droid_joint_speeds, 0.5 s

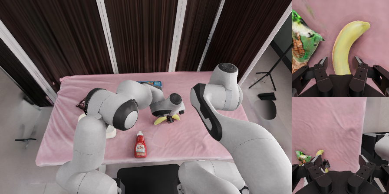R joints -5 -42 -6 -155 -4 111 38, 310 -312 307, -2 1 -100, -100 2 2, 85. L joints -24 35 -18 -117 45 151 -46, 453 -150 22, 21 5 -98, -95 -23 -22, 59. Camera -124 1 1102, 57 -1 -82, -5 -100 -2

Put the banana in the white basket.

[0.00, 0.00, 0.00, 0.00, 0.00, 0.00, 0.00, 0.00, 0.00, -0.01, 0.00, 0.00, 0.00, 0.00, 0.00, 1.00]
